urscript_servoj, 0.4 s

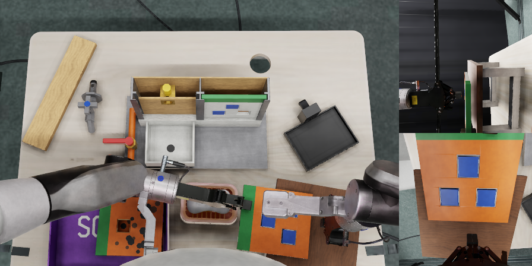R joints 73 75 -110 -131 24 58 35, 210 -241 140, -3 6 -100, 99 -13 -4, 0. L joints -48 23 110 -62 62 -26 51, 247 -90 127, -21 -98 -6, 1 6 -100, 8. Camera 145 -1 1092, 25 0 -97, -1 -100 0
servoj([1.2820, 1.3097, -1.9155, -2.2878, 0.4261, 1.0107, 0.6035]) # right
rq_move(255) # right
servoj([-0.8417, 0.3987, 1.9210, -1.0858, 1.0754, -0.4561, 0.8870]) # left
rq_move(226) # left

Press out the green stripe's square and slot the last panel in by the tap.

servoj([1.2686, 1.1966, -1.8510, -2.2360, 0.5511, 0.9324, 0.6046]) # right
servoj([-0.8699, 0.5772, 1.9465, -1.2121, 1.1013, -0.4431, 0.8949]) # left
rq_move(255) # left
